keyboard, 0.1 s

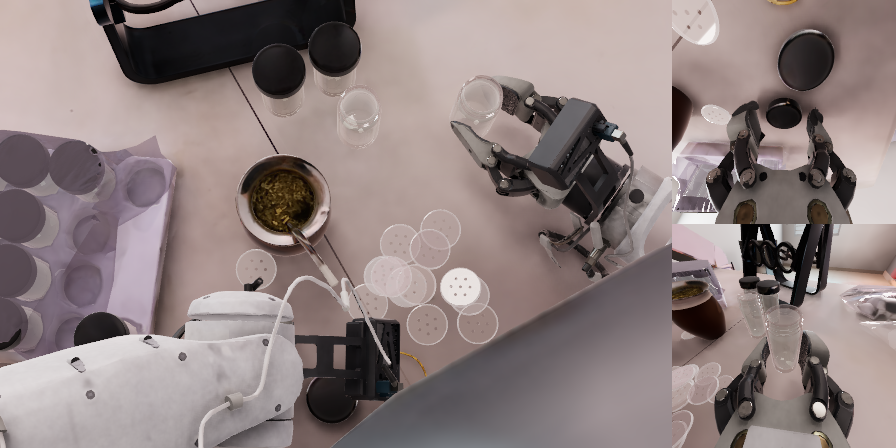R 125 913 250, -81 8 58, 58 0 81, 42. L -69 963 9, 0 100 0, 0 0 -100, 63. Camera 978, 0 99 15, 100 0 0

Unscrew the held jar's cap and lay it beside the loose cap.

R> x16 L> r3
